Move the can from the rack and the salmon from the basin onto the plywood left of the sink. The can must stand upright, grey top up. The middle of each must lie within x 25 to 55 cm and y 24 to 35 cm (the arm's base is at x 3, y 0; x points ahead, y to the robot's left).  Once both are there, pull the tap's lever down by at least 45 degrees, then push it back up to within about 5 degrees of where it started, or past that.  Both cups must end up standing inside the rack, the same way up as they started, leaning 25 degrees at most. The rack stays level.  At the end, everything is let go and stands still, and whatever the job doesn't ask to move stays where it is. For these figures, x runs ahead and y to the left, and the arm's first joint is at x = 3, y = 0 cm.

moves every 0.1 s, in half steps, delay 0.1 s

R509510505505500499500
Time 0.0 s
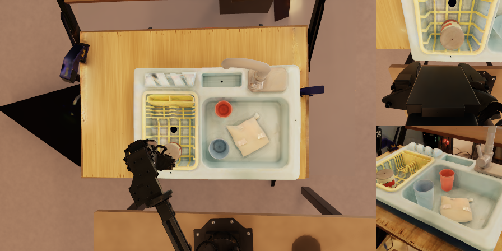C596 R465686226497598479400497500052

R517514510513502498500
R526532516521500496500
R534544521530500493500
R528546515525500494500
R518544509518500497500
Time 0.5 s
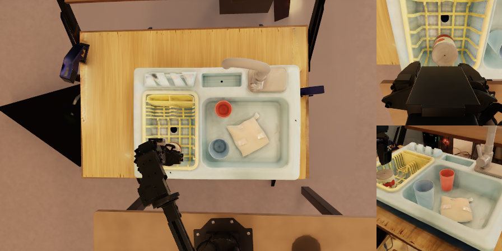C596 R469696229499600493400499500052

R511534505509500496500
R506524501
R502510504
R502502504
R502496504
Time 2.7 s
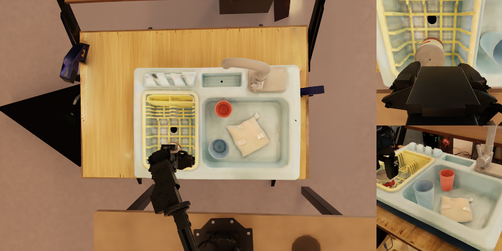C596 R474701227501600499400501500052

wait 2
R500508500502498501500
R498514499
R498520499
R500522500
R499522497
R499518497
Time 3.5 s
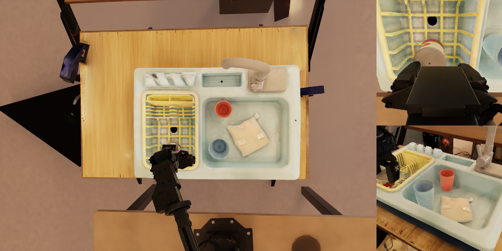C596 R474704227500600501400500499052

R499518497
R499516497
R502516497496500500460
R502516497496500500460
R505514496495500497463
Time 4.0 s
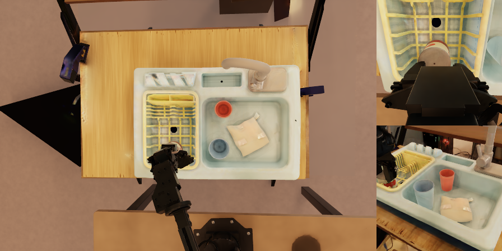C596 R473704228497600503400497500029

R504516493493500496481
R501518491493498496500
R502516492493498496500
R501514494495498497500
R501512494
R503512495
R500512496
R501512494
R501512494
R501512494
R503512495
R503512495
R501512494
R501512494
R501512494
R503512495
R501512494
R501512494
R501490498
R502466501497500498500
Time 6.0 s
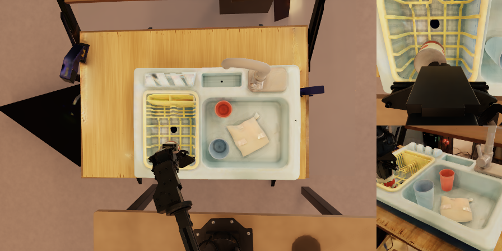C596 R474704228497600502400497501000

R495470501498500499540
R486472503503500502540
R486478508504498500540
R489486514504498498520
R484490514503500499507
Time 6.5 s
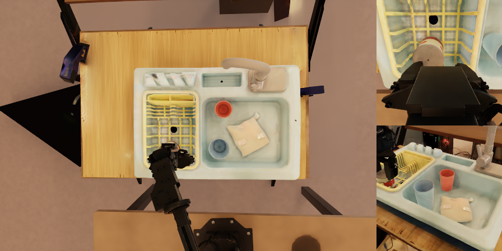C596 R473702228500600498400500499050

R481490512
R483488508
R487488506
R491488504
R493488503
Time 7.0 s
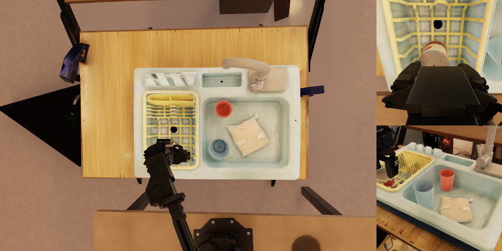C596 R472703229501600497400501499051

R493486503
R493488503
R493488503
R495490501
R497492501
R500494500
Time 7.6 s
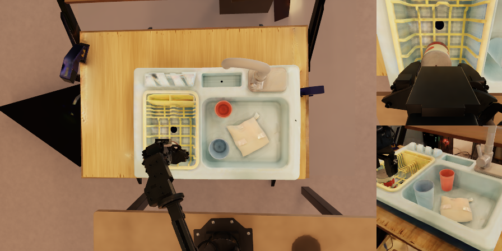C596 R471702230500600498400500500051

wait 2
R495504504502498501500
R489508507504498500500
R493514503
R499520497498500499500
R502524497
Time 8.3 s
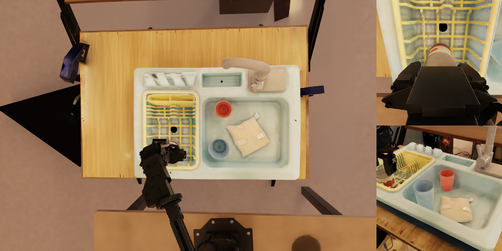C596 R469702230500600500400500499051

R502524497
R501520498
R500518500
R501514498
R501510498
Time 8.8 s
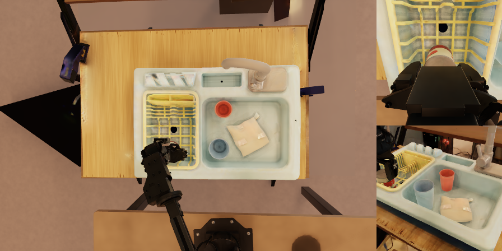C596 R470706230500600499400500499051

R502506501502498501460
R502506501500500500460
R503506499500500500460
R501506498500500500460
R502506501500500500460
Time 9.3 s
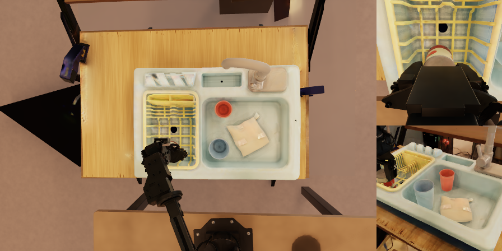C596 R470706230500600500400500499045

R500504500
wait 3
R499484502
R498462503
R497434501
R496408500
R469412500503496502490
R444422496503492502490
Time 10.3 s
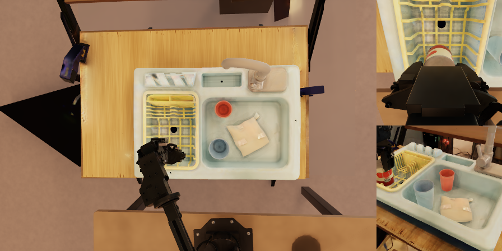C596 R468694230501600498400501499045

R409454491502488501490
R386476491502486501490
R372512490500482500490
R370534491502480501490
R400570488499484497490
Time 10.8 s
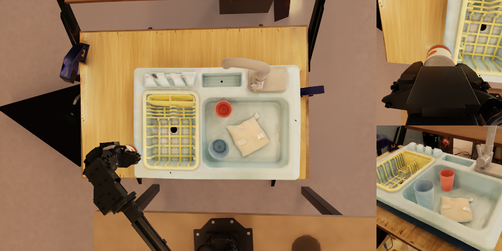C596 R440692229499600500401499487045

R428598487498488496490
R464598490496494495490
R487590494
R497558498
R499532497
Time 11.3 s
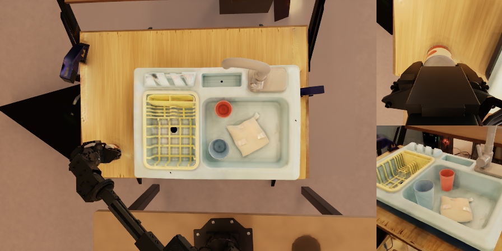C596 R430714228500600499402500482045

R498514499
R498506499
hold
hold
hold
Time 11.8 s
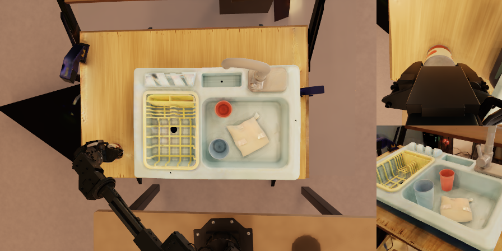C596 R430716228500600499402499482045

hold
R498500499501498498514
R500500500501500498507
R498500499500500500506
hold
R500492500
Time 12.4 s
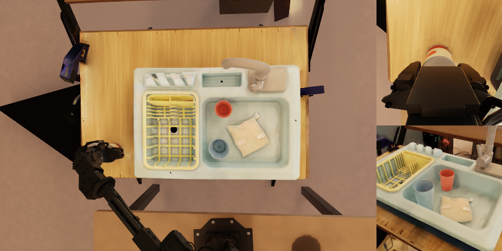C596 R430717228501600499402501482051

R500494500
R499476502
R498458503502500501500
R510440506501500503500
R522420511
R549428509500502504472
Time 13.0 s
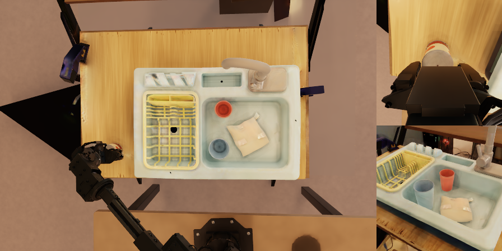C596 R431709227502600498402502481051

R572444504498500503472
R604466514501500503484
R619482516503500507500
R632488518503502507500
R639490517502502504500
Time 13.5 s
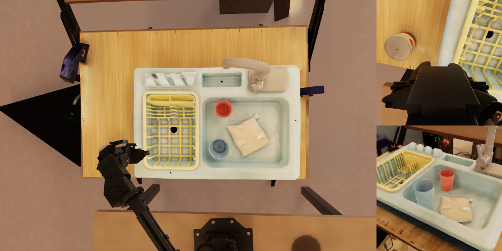C596 R452701229501600498403500477024

R640492516501502505500
R642494514501502505500
R639494510501502503500
R635492505498504503500
R614494509500506504500
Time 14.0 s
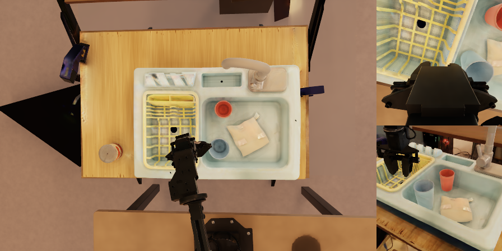C596 R490701233498600498404498472024

R596494512501506503500
R561496507
R538498502
R518506502
R508518498
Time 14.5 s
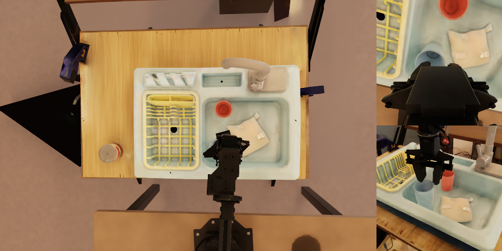C596 R504700234498600499404497474024

R503514499
R503506499
hold
hold
hold
R504508500
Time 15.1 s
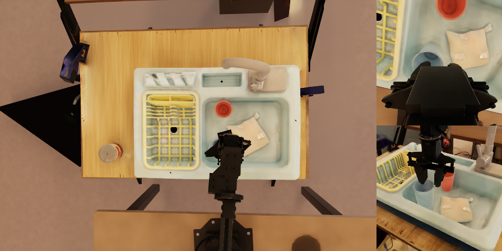C596 R504701234497600499404497474024

R504516500
R503522499
R501526498
R501522498
R501518498
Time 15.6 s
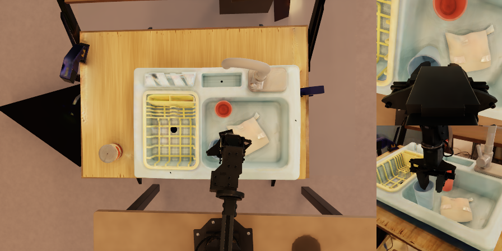C596 R505706234497600499404497474024

R503512499499500502477
R500508500499500502477
R502504501500500500490
R500502500500500500495
R500502500500500500495
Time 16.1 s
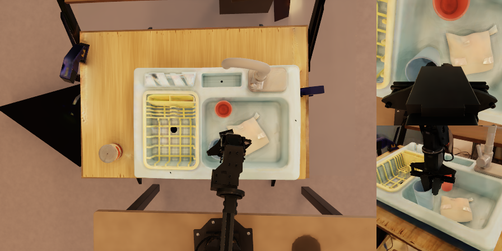C596 R505708234496600499404496473006

R502502501500500500495
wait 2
R502484501500502500495
R505464503503502499495
R503438502
R503416499
R488408500
R472412499504498498495
R447436498
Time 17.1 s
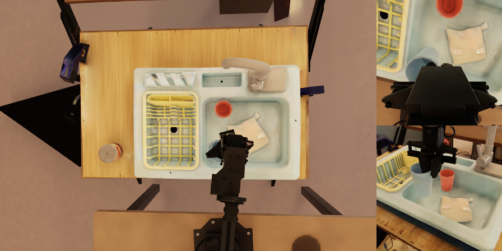C596 R504694234496600497403495475006

R424460498
R396482497504496500495
R378496500504496500495
R388522492500492500495
R406544489498492499495
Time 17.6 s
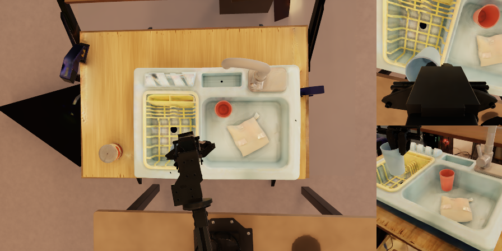C596 R480689234495600500403495475006

R435562491
R457574490496496500495
R479556492497496501495
R490532494
R496514495
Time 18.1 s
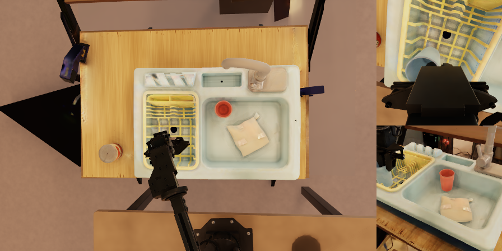C596 R471703234495600499404495474006

R496510495
R495504497
R497498498
R497498498
R497498498
R495498497
R495500497
R497500498
R497500498
hold
R498500499499498497514
R498500499498498499514
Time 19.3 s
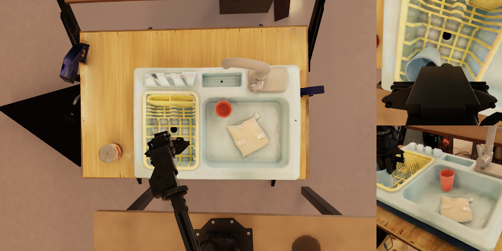C596 R471704233495600499404495473009

R497498498500498500510
R503498502
R503498502
R502496501
hold
R503478502503502499500
R505460503
R517442510503504499500
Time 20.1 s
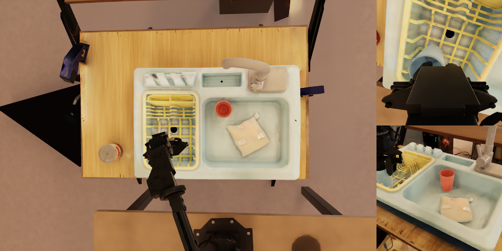C596 R470703232496600496404495472018

R530428520505506499500
R551452536502510497533
R573478549500514496533
R599494565500516496520
R614504574499520495500
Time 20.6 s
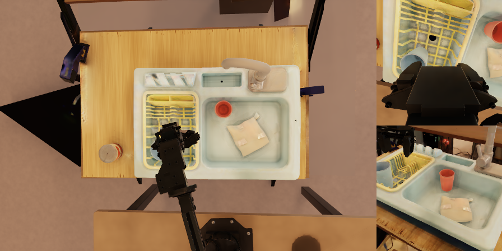C596 R482691242497600500402497478050

R609514571499520495500
R594526565500516496500
R567554541498512496500
R545578518495508497500
R525564506
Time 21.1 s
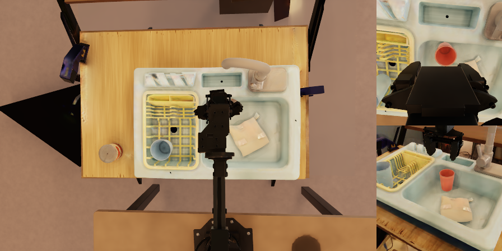C596 R501699256499600502400500491051

R511546497
R507520500
R505508499
R505504499
R505504499
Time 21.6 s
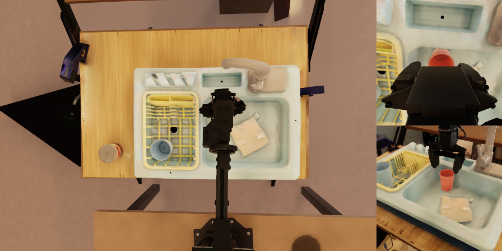C596 R502705255500600500400500491051

R506504501
R507504500
R504502500
R504502500
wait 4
R500508500
R502514501
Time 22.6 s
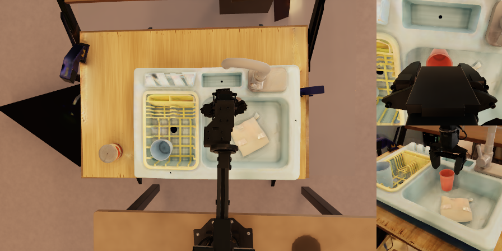C596 R502706256500600500400500491051

R503524499
R500528500
R499524497
R501520498
R500512500
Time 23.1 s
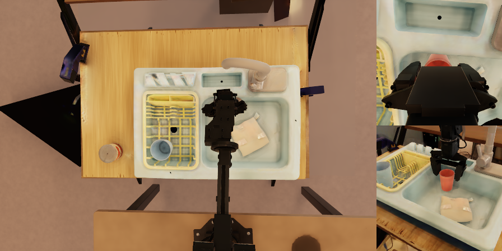C596 R503711256500600500400500491051

R500506500
R500502500500500500460
R500502500500500500460
R500502500500500500460
R500502500500500500460
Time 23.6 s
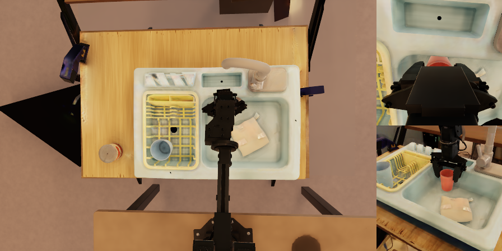C596 R503712256500600500400500491041

R498502499500500500460
R498502499
R501500498
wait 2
R493480500
R484462500503504499490
R475434494503522499490
R471412487504538500490
R453398478506558501490
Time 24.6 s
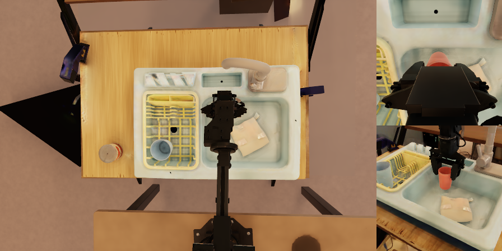C596 R501704253500600497400500508041

R440396468506576501490
R429422459504588500490
R424450451503596499490
R427478455502588501490
R432496461505578503490
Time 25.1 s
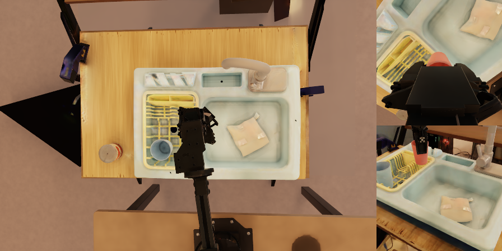C596 R487690245499600498435501576041

R449528471504558500490
R460554478502540501490
R474570484499522502490
R483574490499508502490
R489552495
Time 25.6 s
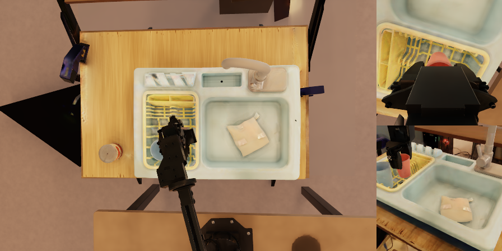C596 R478703239499600501473498596041

R491536495
R492518498
R492510498
R491502499
R491498499
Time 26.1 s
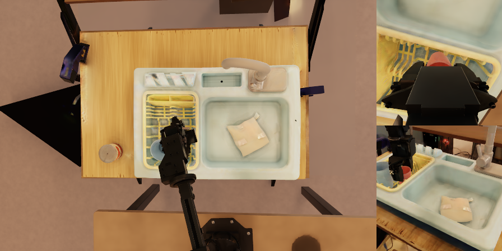C596 R478708239499600500473500596041

R494500499
R492500498
R491498499
R494498499
R496500500
hold
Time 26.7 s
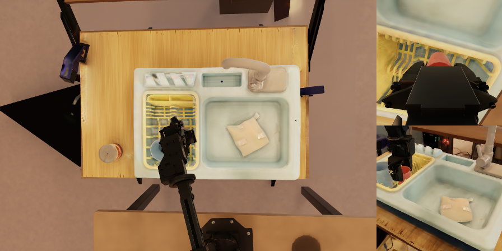C596 R478708239499600500474500596041

hold
hold
R500500500499500502514
R500500500499500502512
R500500500500500500510
hold
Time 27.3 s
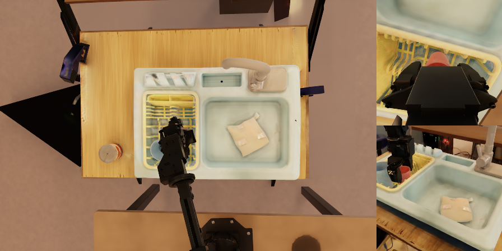C596 R477709239499600500474500596051

hold
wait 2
R502478501
R501458503
R508454502502502501500
R515452507503506502500
